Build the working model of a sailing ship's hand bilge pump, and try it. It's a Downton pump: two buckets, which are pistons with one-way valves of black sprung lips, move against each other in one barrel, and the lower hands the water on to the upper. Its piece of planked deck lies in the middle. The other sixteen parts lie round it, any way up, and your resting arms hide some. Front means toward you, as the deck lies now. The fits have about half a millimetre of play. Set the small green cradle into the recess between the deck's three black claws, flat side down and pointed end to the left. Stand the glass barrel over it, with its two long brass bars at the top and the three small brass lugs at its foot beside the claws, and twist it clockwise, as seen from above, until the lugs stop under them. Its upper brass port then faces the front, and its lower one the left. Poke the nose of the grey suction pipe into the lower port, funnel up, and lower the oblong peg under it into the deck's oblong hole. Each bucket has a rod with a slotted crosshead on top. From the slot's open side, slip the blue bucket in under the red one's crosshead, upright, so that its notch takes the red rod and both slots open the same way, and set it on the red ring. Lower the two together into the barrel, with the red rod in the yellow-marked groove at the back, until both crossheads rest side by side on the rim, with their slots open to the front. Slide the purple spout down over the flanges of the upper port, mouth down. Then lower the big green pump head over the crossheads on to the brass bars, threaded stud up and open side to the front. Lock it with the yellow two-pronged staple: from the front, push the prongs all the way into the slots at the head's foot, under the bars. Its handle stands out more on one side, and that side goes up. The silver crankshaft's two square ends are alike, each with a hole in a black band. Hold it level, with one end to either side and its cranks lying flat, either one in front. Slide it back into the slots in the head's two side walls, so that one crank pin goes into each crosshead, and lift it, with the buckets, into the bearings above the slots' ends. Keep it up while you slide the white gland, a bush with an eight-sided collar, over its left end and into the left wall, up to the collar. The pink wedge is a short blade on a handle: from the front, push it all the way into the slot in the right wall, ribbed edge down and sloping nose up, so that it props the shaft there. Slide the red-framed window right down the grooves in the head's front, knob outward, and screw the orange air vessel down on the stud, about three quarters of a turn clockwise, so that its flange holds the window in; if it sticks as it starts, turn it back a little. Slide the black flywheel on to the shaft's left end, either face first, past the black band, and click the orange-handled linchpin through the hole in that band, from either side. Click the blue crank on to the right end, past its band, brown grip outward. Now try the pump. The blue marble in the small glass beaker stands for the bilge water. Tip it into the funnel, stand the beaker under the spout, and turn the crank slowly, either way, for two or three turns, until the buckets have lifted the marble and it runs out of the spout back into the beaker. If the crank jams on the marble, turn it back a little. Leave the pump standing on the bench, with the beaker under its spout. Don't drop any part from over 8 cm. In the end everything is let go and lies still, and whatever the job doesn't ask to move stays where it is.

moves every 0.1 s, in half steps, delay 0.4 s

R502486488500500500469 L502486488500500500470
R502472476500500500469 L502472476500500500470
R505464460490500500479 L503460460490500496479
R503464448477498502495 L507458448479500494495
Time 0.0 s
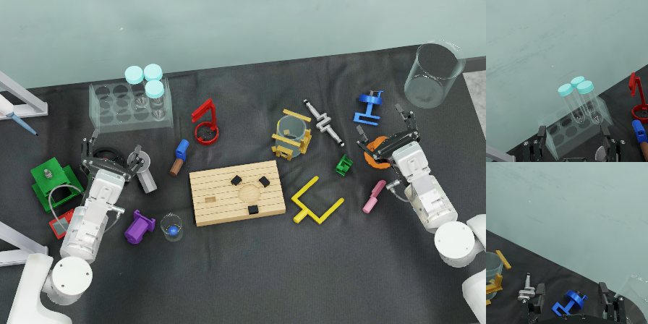C564 R562738389464505593585462536071e614720253 L444740379519507598590539480070e419718237

R498468443471498501500 L516462444473502493500
R498478443467498501500 L520472443471502493500
R493490444465498500500 L520482445469502493500
R495492448467500501500 L521488449467500492500
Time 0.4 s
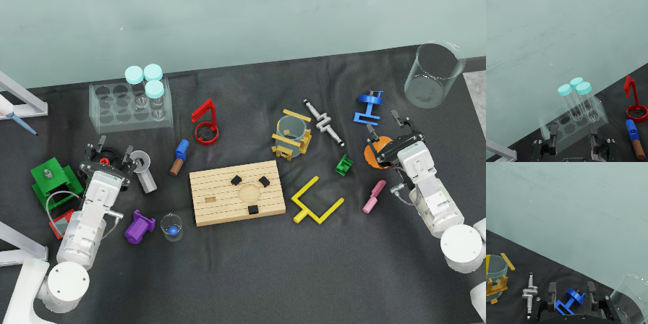C564 R562732382464513592586466539041e618717249 L445734372518515597591535477040e415716232

R493496448467500503500 L521492451467498492500
R494498450465502500500 L523492451469498493500
R494500450465502500500 L521494451469496493500
R492494452469504501500 L521494451469496493500
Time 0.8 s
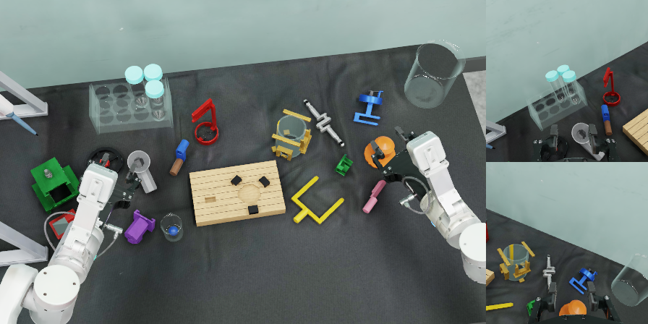C564 R562730371463535586586478546040e624713245 L449732361520537591593522470040e409711227

R493492456474504500500 L523490457475496494500
R490492464480502501500 L518488465483496495500
R493492472486504502500 L517490470487496496500e498498510
R494494479487504502500e504494511 L512492478489496496500e490488510
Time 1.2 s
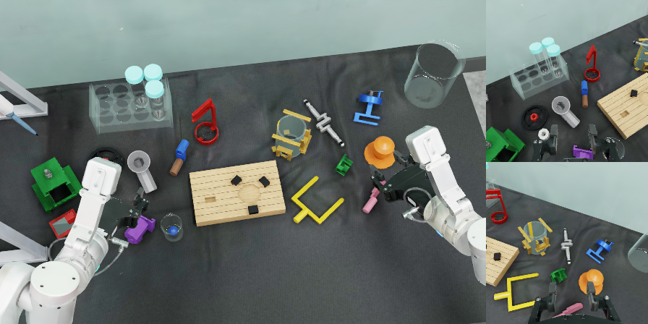C564 R561732360465557575587490548040e624713245 L453733350521558579594509469040e409710227

R493494481492502501500e516484511 L507496483492500501500
R504494487494500497500 L507496485494500501500
R499496484494500499500 L506494487
R500494488496502499500 L508492489496500497500e483482503
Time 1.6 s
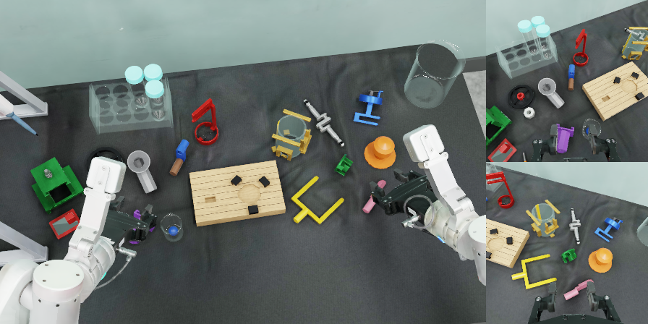C564 R559732353466566567588499547040e622715247 L456732343520566572596502471040e411712229

R494496487496500501500e513484504 L506496487494498499500e475472504
R496498485494500501500e521478506 L500496488495498503500
R505498493 L505496493
R502496498 L500496498
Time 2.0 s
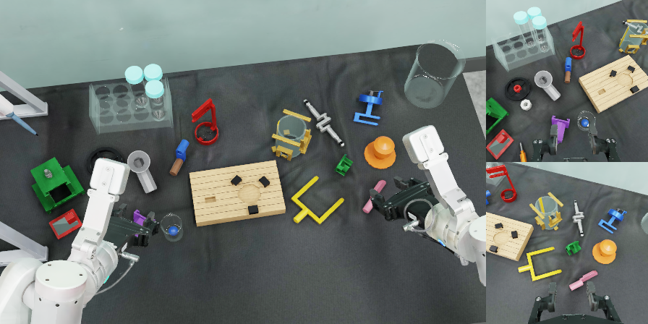C564 R559731350467569565589499546040e624713248 L458732340521569569596499471040e410712229

Re508490501 L500496500e488484500
Re508490501 Le488484500
hold
hold
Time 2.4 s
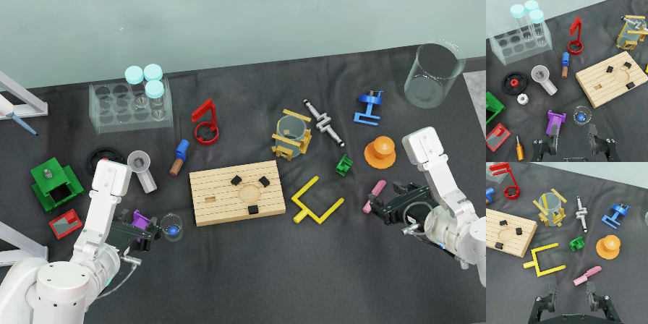C564 R559731348467571563589501546040e625711248 L458731338520571568596500472040e408709230

hold
hold
hold
hold
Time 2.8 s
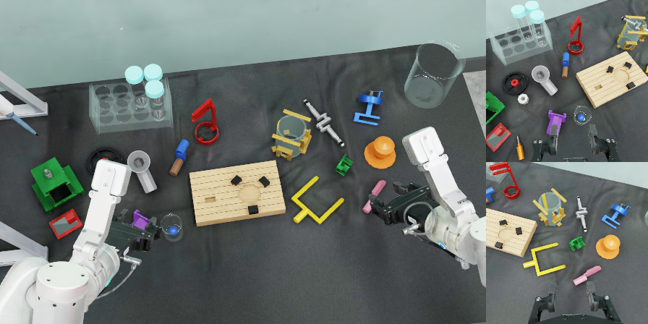C564 R559731348467571563589500546040e626711248 L458731338520571568596500472040e407707230

hold
hold
R518492503500502500500 L523508508501508504500
R535484508502504500500 L548514518503514509500
R553480511504508501500e543452485 L565518523502522513500
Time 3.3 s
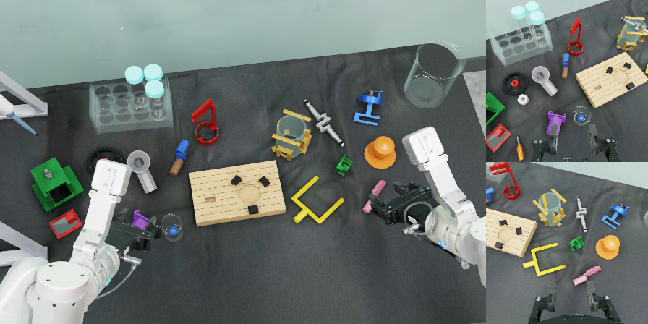C564 R559731348467571563589500546040e627709248 L458731338520571568596500472040e407707232

R561480510504510501500e552438480 L571518524502526514500e493470566
R556486507503510496500 L554512519502520513500e484462556
R556484507502510498500 L541510519504520513500
R561478508504512501500e539440476 L547510520506522515500
R561480510504512501500e541430476 L546510518504520513500
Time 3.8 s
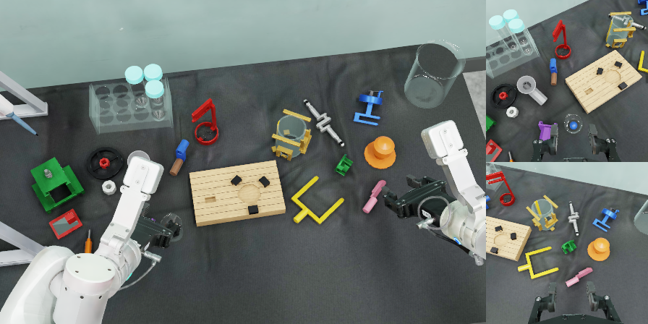C564 R567726351469568566591501542040e632704246 L470734342524571566591508459040e408706239

R566484507503510496500 L556510518504524513500e503468555
R566482507502510500500 L559512522505530517500e503458565
R559484508502508500500 L559512524506532521500
R548490506e513468484 L561510525509532520500
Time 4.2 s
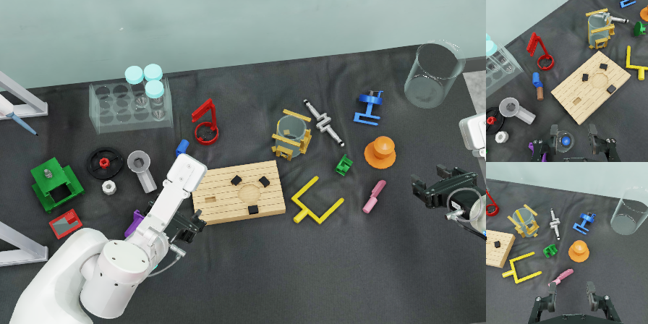C564 R578721353473565571594500535040e638695242 L479736346526571565583518447040e407701249

R526496502e514468492 L565510523509534518500
R512504500 L561510523509532518500
R502506498 L559510522509532518500e524458559
R502504498 L559512522509532518500e527456557
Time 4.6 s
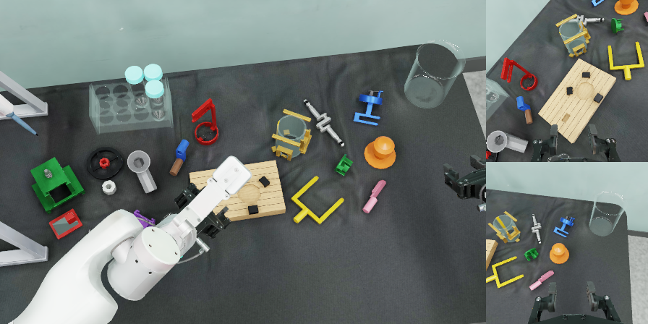C564 R589716355476564573595500531040e641688239 L491739350531572562566531431040e410695260

R500504498 L553510525511532520500
R500504498e504484499 L555510522511532518500
Re506482499 L555512522511532516500
R504502499 L555514522511532516500
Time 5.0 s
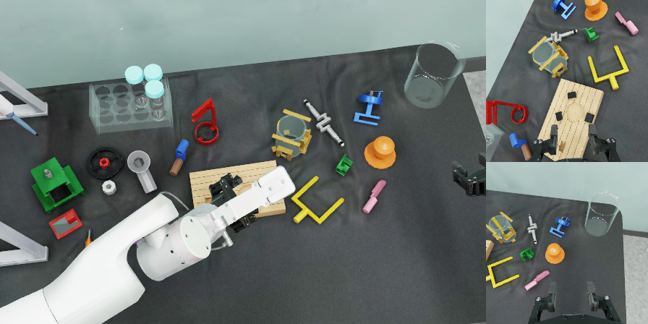C564 R590716355477564573595499531040e643685238 L503741354536572559544542421040e415689271

R502502500 L553514521511532518500
L553512521511532518500
L553514523511532516500
L553516523514532515500
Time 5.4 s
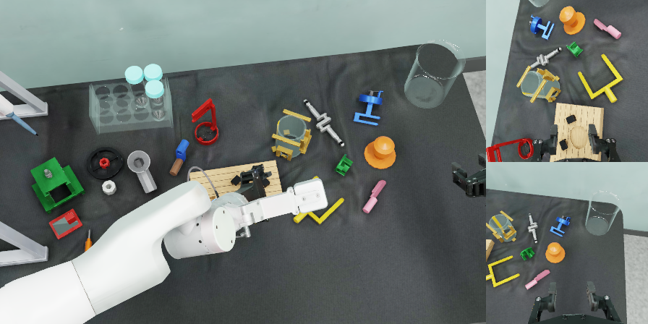C564 R590717355477564573595499531040e643684238 L515743358541572556519553417040e421683280

L551518523514532515500
L551520523513530516500
L551522525513530516500
L553526523514532515500
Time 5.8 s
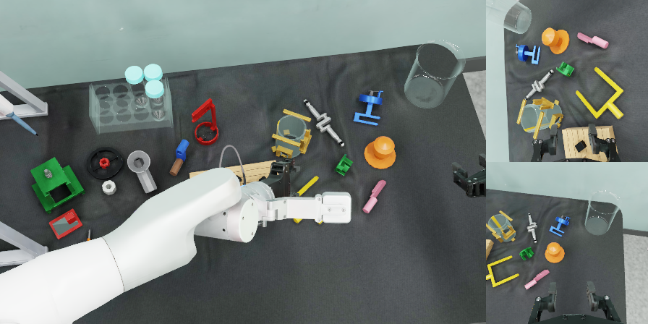C564 R590717355477564573595499531040e643683238 L526746362546572552494561421040e430679288

L528518517509518508500
Re504488501 L522518516507514507500
Re504488501 L523520518509516508500
L528522515509516508500
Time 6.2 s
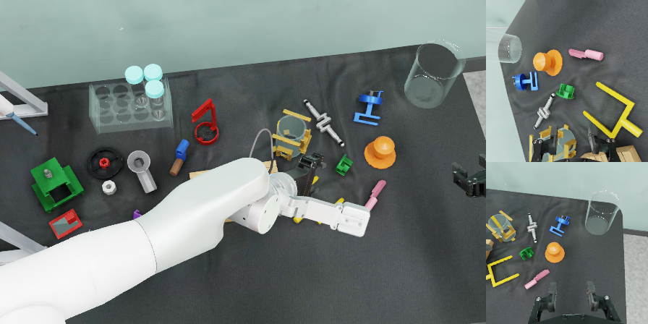C564 R590717355477564573595499531040e643683238 L536750366550572548470567432040e440677292

L520518514507512505500
L514518511503508505500
L511518508
L509516506502502502500
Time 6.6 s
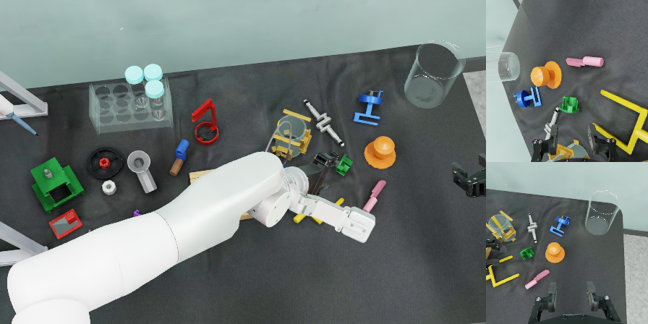C564 R590717355477564573595499531040e644682238 L541753370552571546460569440040e447677295

L510516504
L509516506500502500500
L509516506500504500500
L505512505
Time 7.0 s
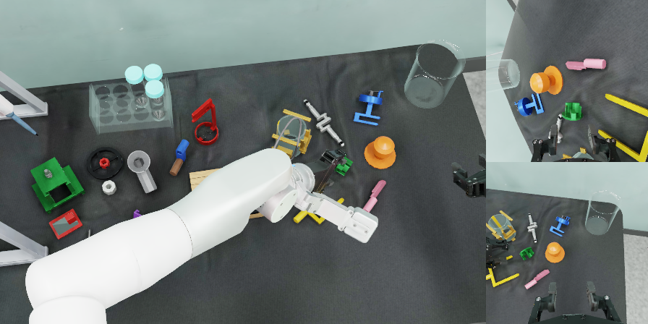C564 R590717355477564573595499531040e644682238 L544756371553572546456569443040e451679295

L502508502
L502504500e501512496
L502504498e501512496
hold
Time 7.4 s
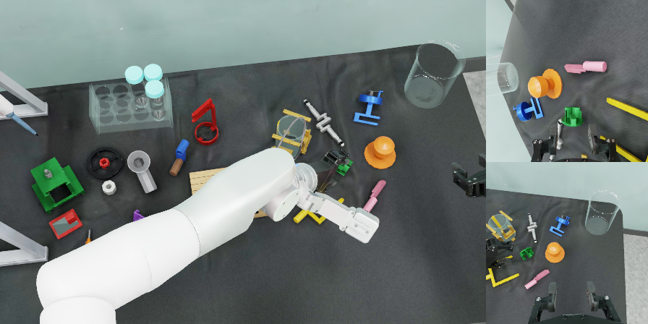C564 R590717355477564573595499531040e644682238 L545758373554571545455569444040e454680295

hold
hold
hold
hold
